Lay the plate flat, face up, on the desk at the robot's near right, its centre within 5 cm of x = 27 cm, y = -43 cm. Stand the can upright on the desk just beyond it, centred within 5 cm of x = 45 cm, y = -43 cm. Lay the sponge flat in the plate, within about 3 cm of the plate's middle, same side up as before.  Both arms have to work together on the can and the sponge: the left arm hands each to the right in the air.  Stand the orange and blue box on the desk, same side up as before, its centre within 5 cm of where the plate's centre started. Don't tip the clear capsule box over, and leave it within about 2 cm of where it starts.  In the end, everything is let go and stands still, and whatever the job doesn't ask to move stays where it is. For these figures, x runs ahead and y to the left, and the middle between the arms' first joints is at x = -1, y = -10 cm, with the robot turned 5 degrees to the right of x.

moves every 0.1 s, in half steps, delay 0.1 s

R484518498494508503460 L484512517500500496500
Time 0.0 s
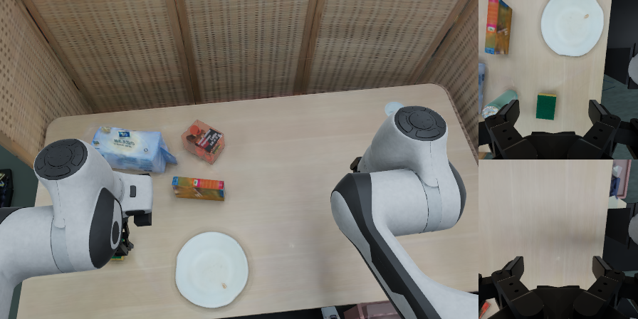C563 R560695319501600500512499401085e574610202 L435692307499600502510503401085e449611188

R468534497485518507460 L469524533501498490500
R444560497475528512460 L446544559502496484500
R432570499470534515460 L437552570502496480500
R426574499470534517463 L434554576502498480500
R428574497470534517473 L435552574500498480500
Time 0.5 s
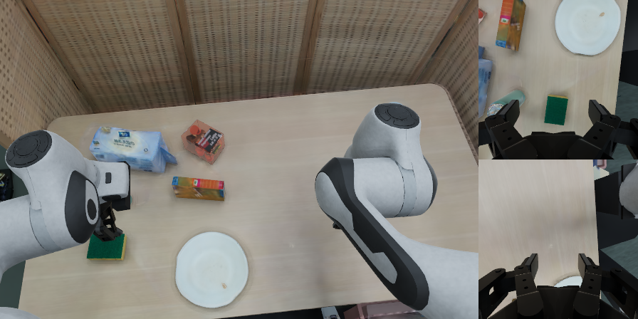C563 R548708317489598482490481402046e572606216 L424702318510599504513503401085e445606204

R428570495470536515483 L436550576500498480500
R428572497468536515493 L436550576502498478500
R426572499470536517500 L434552576502496478500
R426572499470536517500 L435550574502496480500
R428572499470536517500 L441554575502498480500
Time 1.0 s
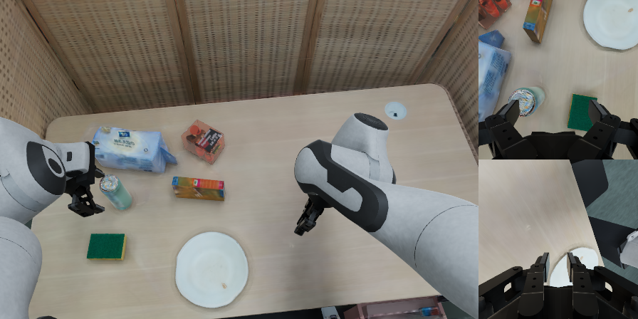C563 R529727315466586463465452420023e568603242 L407715336528596506516501401085e438604235

R428572499470536515500 L445558573502498480500
R426574501470536517500 L473556548502498482500
R426574499470536517500 L500548526502498484500
R426574499470536517500 L513520507501498492500
R430572501472536515500 L502504502
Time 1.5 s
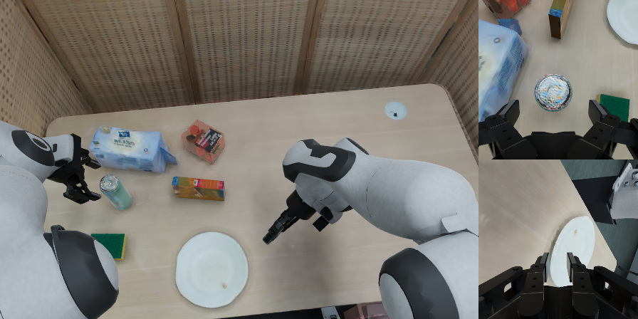C563 R511746314440568457451427453023e563609267 L399729349541591507519499402085e433612258

R444556501479528512500 L496498502
R458540502485520509500
R480514504493508505500
R494502503
R502496502
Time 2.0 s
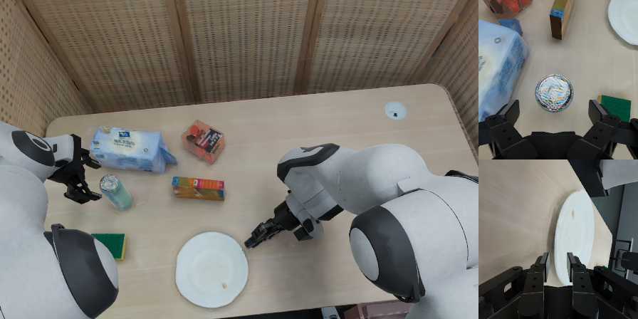C563 R500757314427556460451417473023e559618282 L399729349541591508519500402085e433612259

hold
hold
hold
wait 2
R492514497 L508516501
R485526493 L516532504
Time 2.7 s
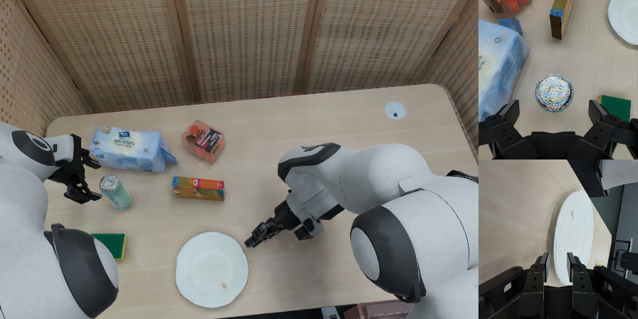C563 R500757313428556460451417473023e559618282 L399730349541591507519499402085e433612260

R477530490 L524550506
R475520490 L525554508
R475508492 L522542506502500500460
R475506490 L516532506502500500460
R477506488 L508514503502500500460
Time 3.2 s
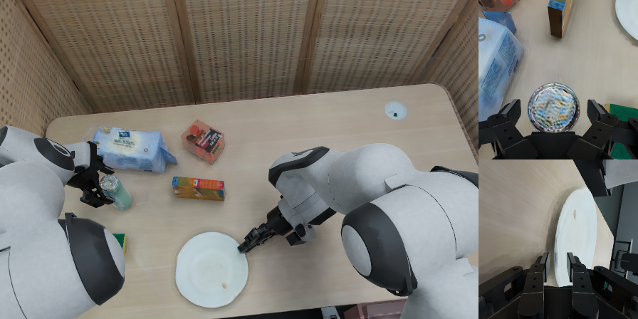C563 R495761311428556459451417473023e556620285 L405741350541591507519499402077e433615264

R479506488 L502506500502500500460
R488504495502502500476 L500498500502500500460
R496504498502502500476 L500498500502500500460
R500502500500502500481 L500480500502500500460
R500502500500500500491 L502460500502500500460
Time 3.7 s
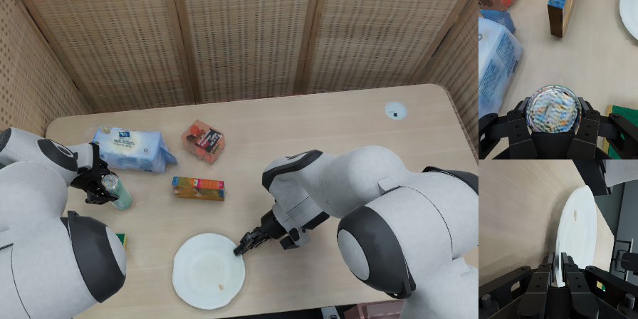C563 R492762309427556460451417473007e555620284 L405742350541591507518499402054e433615264

R500486500500500500495 L506428499
R500470500500500500495 L511414495
R510446501500500500495 L519412494
R522436502 L527418493
R530444501 L525438492
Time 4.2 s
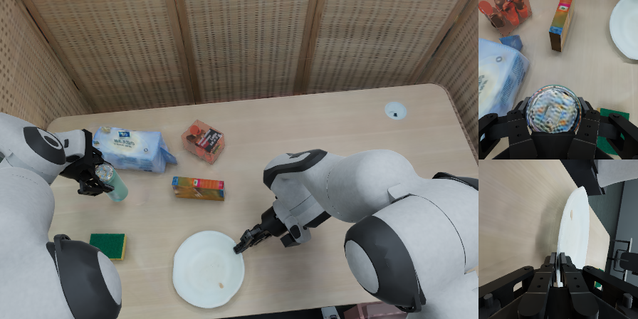C563 R493753309427556460451417473005e557616279 L409722350541591508518500402054e435609254

R530458501 L517456494
R516482498 L504482496
R504496498 L502496498
R498502498
hold
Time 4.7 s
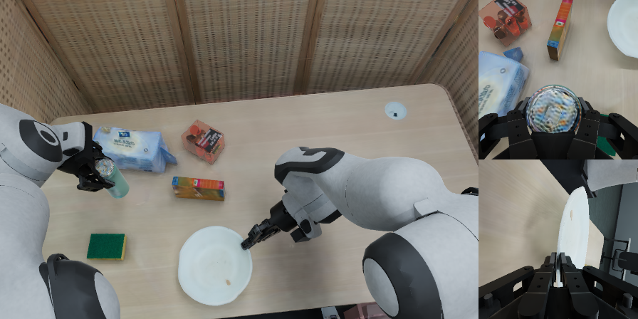C563 R497747309427556460451417473005e560612272 L411717349541591507518500402054e436607249

L500496502
L500496502
hold
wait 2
R528502505 L527496495
R557502510 L553492491
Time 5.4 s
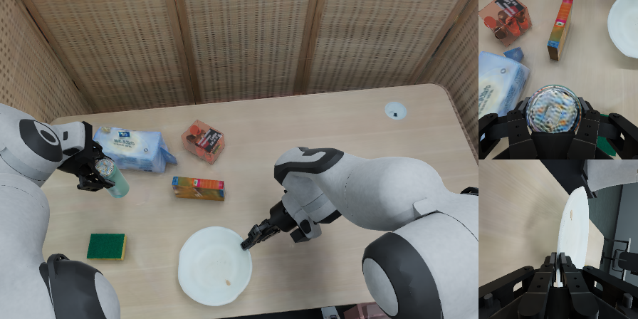C563 R498747310427556460451417473005e561612273 L412716349541591507518500402054e437607247

R599500514 L592490485
R615496515 L606492482
R621496516 L613498479
R615496515 L608500480
R613498515 L606500480
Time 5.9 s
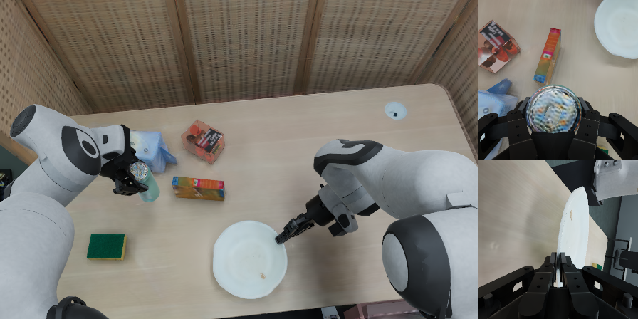C563 R523748314427556461451417474005e568612274 L436714345541591507518499402054e441604238

R615498517 L610500480
R617500517 L612500481
R617498517 L612502483
R615498515 L610500482
R615498517 L610500482
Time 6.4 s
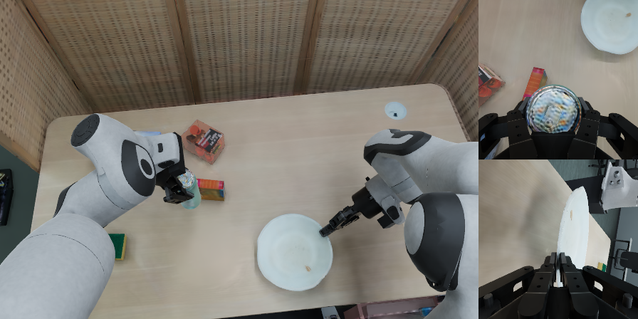C563 R553748319427556461451417473005e577614278 L465714340541591507518499402054e444603230

R617500517 L608500482
R617500517 L608502484
R615500517 L584500488
R615498517 L561500492
R595516515 L522500498
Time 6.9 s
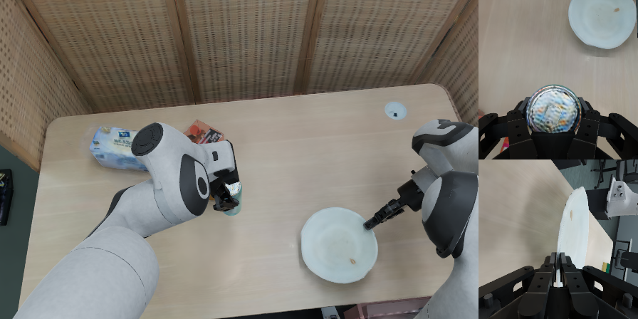C563 R584748323427556460450417473005e586621285 L491714335541591507518500402054e447603227

R573534511 L506502501
R532552503
R506552501
R496544500
R498538502
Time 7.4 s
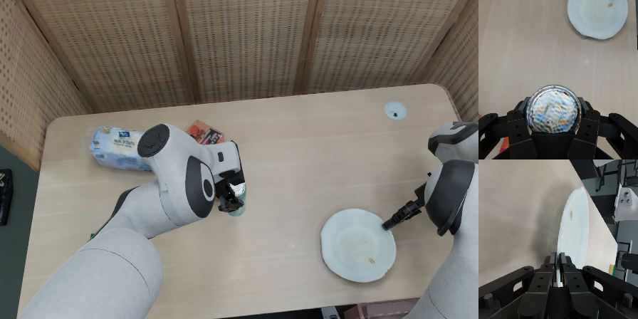C563 R596758325427556459451417474005e593630293 L493714335541591507518500402054e448603227

R502522502502500500518
R500510502502500500517
R515496509500500500516
R533492517500500500506
R538468518508498505500
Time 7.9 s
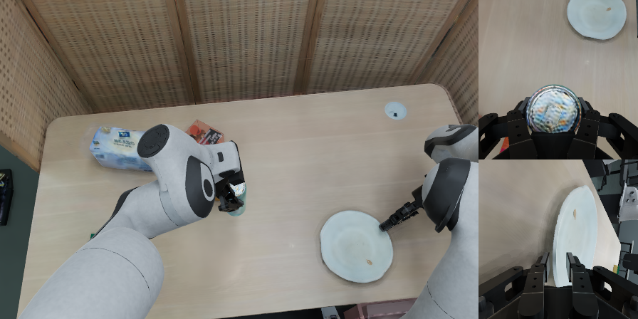C563 R597762326428556460451417473022e593632294 L493714335541591508518500402054e448603227

R527446513513494509500
R490414503527490517500
R464402503536486520500
R422424501536488520540
R401454501533490517540
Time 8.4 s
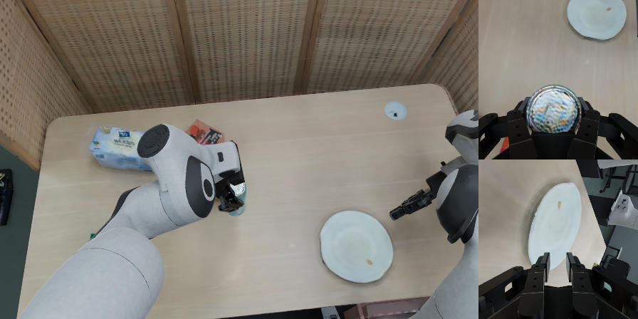C563 R597744330424555466464420452024e593624287 L493714335541591508518500402054e448603227

R385478503533488517540
R387480505533488515540
R391472508533490517540
R391472506533490517531
R391476506533490517521
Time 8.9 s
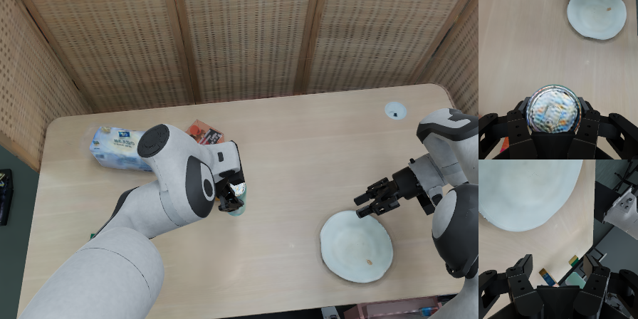C563 R568736331419552473483434427068e584614276 L493714335541591508518500402054e448603227

R391476508533490515512
R391474508533490517500
R391474506533490517500
R391474506533490517500
R391474508533490517500
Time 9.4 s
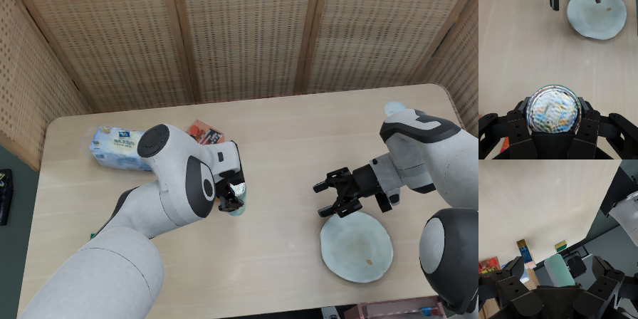C563 R540729334414546478500458409085e577610270 L493714335541591508518500402054e448603227

R391472508533490517500
R393474508533490517500
R393474506533490517500
R393474508533490517500
R415482506525492512500
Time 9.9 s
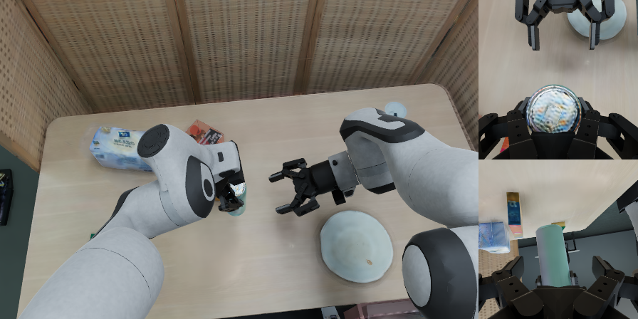C563 R511721335409537481515488402085e571609267 L493714335541591508518500402054e448603227

R439486506519494510500
R475494506510498505500
R494500503
hold
hold
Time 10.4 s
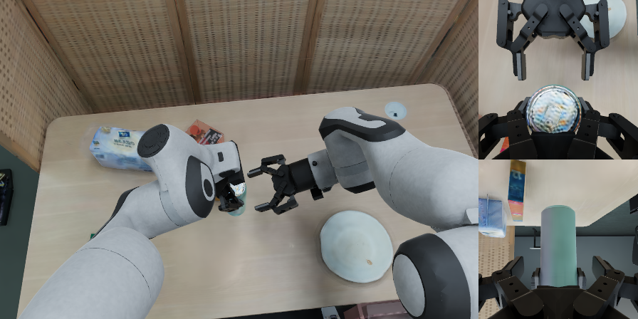C563 R500719336408534482519500402085e568609268 L493714335541591508518500402054e448603227

hold
R484506494
R469512493
R451518491
R447520491
R456516494502500500460
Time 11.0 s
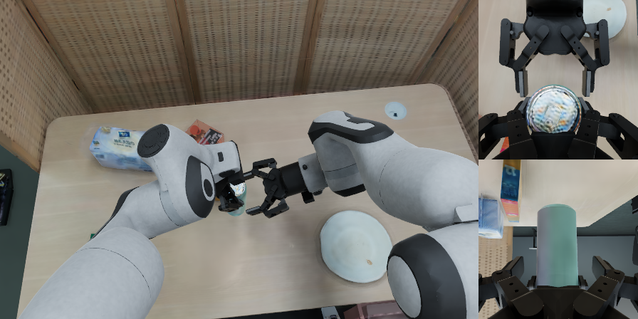C563 R492722334408534482519499402085e566609269 L493714335541591508518500402054e448603227

R466512497502500500460
R484506500500502500460
R496502502500502500460
R502500502500500500460
R500498500500500500460
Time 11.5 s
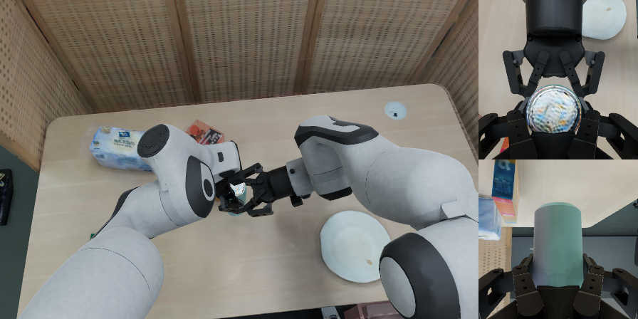C563 R487724334408534482519500402054e564610270 L493714335541591508518500402054e448603227

R500500500500500500460 L500500500500500500531
R500500500500500500460 L500500500500500500531
R520500504 L480496496500500500531
R537498508 L459492490500502502524
R575496517 L418492480500504504515
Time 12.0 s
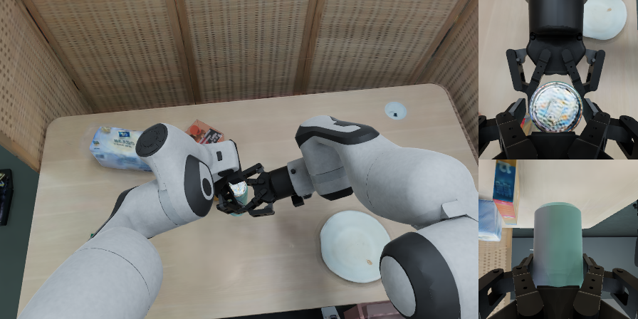C563 R490724334408535482518499402054e565610271 L491714335541591508518500402074e447603226

R595498519 L396494474499504506506
R604504524 L388514471497506506500
R600510528 L394528474497506506500
R593518533 L398542476497506506500
R595520535 L396544476499506506500
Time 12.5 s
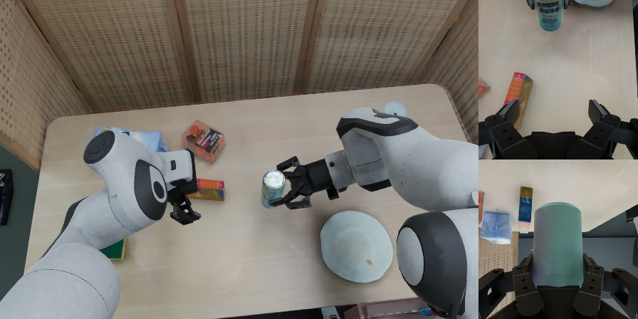C563 R514726340408535483518499402054e572612274 L465716330538592506514500401085e444603221

R595520535 L396544474500506504500
R597520533 L398542476500506504500
R595518533 L398544478499506506500
R595520535 L398544478499506506500
R595520535 L400544478499506506500
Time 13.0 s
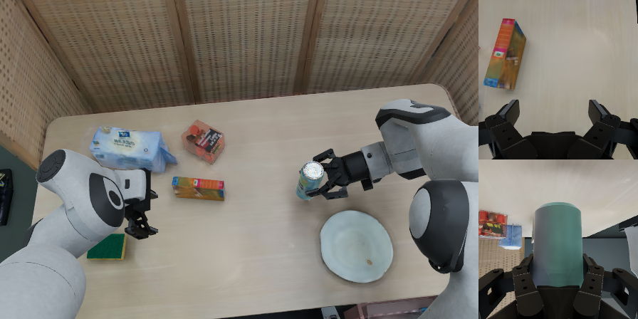C563 R540733349408535483518499402054e581619284 L438726324535594504509501400085e441603225

R595520535 L398544478499506506500
R587532532 L398544478497506506500
R582542530 L398544478497506506500
R544550518 L400546478499506506500
R517546508 L402550479499506506500
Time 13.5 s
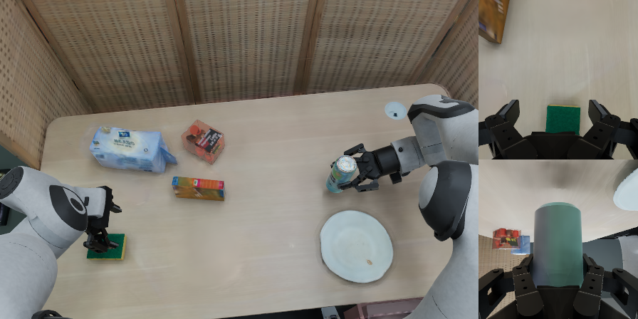C563 R562742357408535483518499402054e590630294 L411737318530595502505500400085e437604235

R496522502 L416568480497506506500
R498502502 L427582487500506504500
R502490504 L454576494500506504500
R500492502 L470560495
R498498500 L490524501
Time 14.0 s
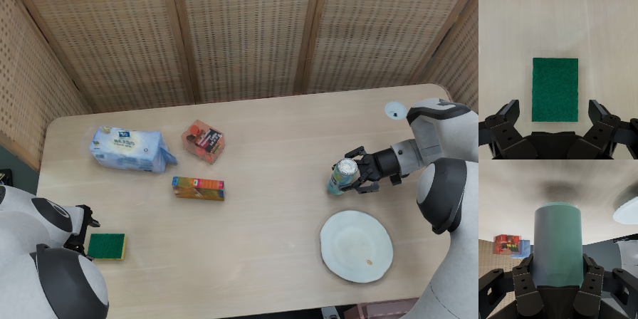C563 R563747358408535483518500402054e592634297 L393754314526596499500499400085e432609252

L496506502
hold
hold
L500502496
L500502496
hold
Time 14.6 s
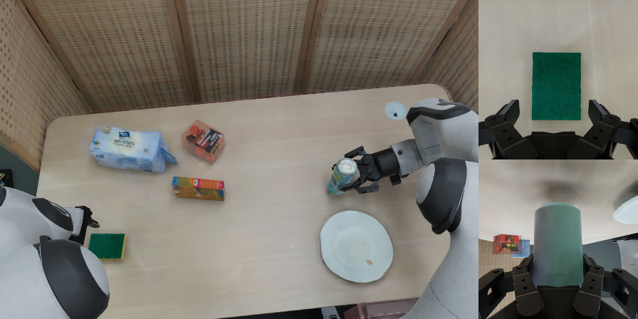C563 R563746358408534482519500402054e592634297 L392756314526596500500500400085e431610255

hold
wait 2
R500506500 L502512498
R500514500 L504524498
R500522500 L504536500
R500526500 L504538502
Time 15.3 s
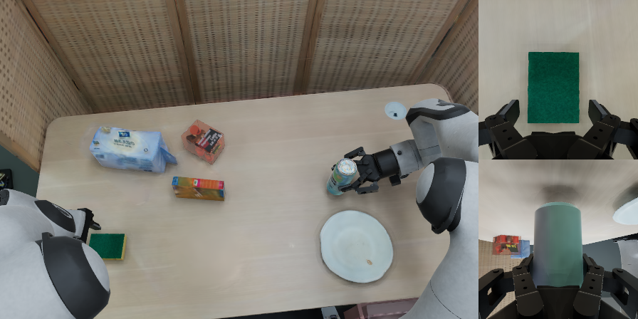C563 R563748357408534482519499402054e592634297 L392759313526596499499499400085e431611257

R502520502 L502530502
R502514502 L502522502
R500508502502500500531 L502514504502500500460
R498504500502500500531 L500510504502500500460
R498502502500500500531 L500506504500500500460
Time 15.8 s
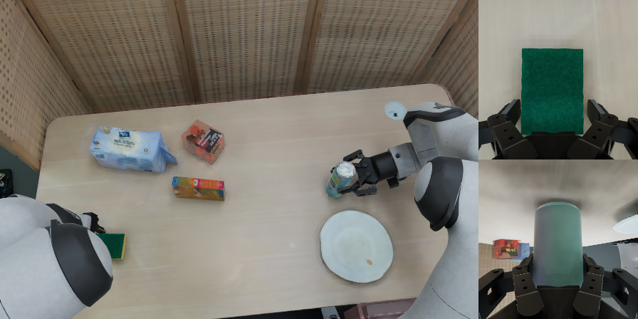C563 R563751358408534482519500402058e593637299 L393765313526597499499500400077e430614262

R502504500500500500523 L500502502500500500460
R522492504500500500513 L500500504500500500460
R544478506 L500502502500500500460
R566460508 L502474502500498500460
R571454509 L502446502500498500460
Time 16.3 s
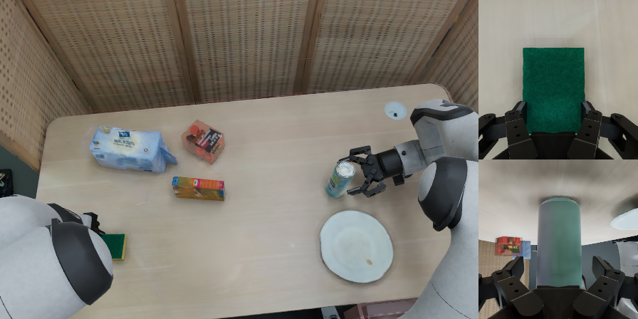C563 R568748359408534483519500402085e594636297 L393765313526597500500500400057e430613260

R552448477501500494500 L522410500500496500490
R533444445501498488500 L543398494500494500490
R514436413502500484500 L581424496500494500490
R509438410504500482500 L601454498500494500490
R485456410504500482500 L613488499498494500490
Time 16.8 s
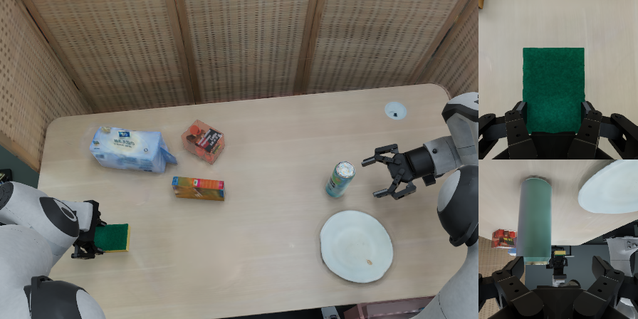C563 R579732348410541483519500402084e593624285 L404745314526596501504500400057e436605241

R460468412504500480500 L612494501500494502490
R427486425504500480500 L614494501500494500490
R412496433504500480500 L614492501502494500490
R404510449504500482500 L614494503502494500490
R402514456504502482500 L612494503502494500490
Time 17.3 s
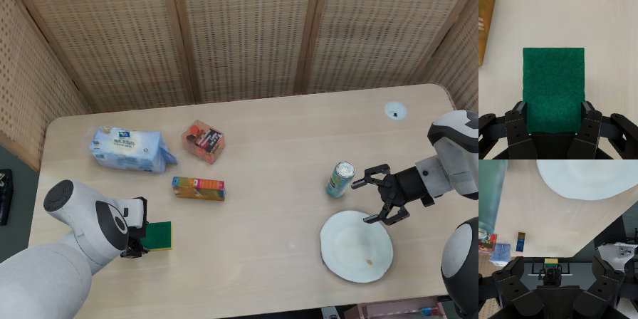C563 R562725327419556484520500402084e580607260 L437743314526597502509500400057e442603231

R401516466504502484500 L614494501500494500490
R398518472504502484500 L612494501500494500490
R397522482504500484500 L614494503502494500490
R397526488504500482500 L614494503502494500490
R396524492504502484500 L614494501500494500490
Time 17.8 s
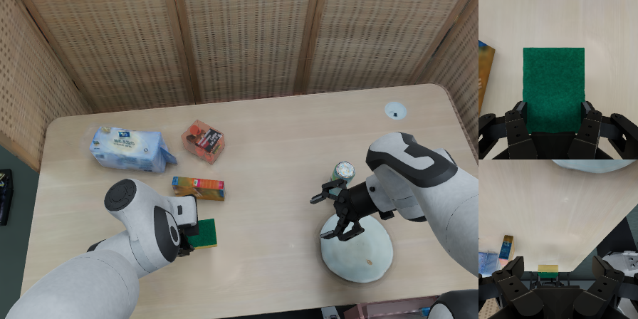C563 R539729321427566485520499402084e571603247 L464742315526597503513500401057e446603228

R398526492504502484500 L612494503500494500490
R422520493503502488500 L612496505500494500490
R442516496503502490500 L612496505500494500490
R478508500 L590496503
R496506500 L566496504502496500490
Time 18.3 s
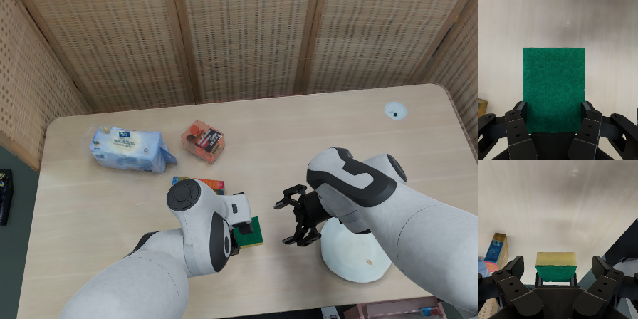C563 R518734319434574487519500402084e566603244 L493740315525597504517499401057e451603231

R504502500 L526500502
L508502501
L496500502
L498500502
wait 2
R488510497
R475516494
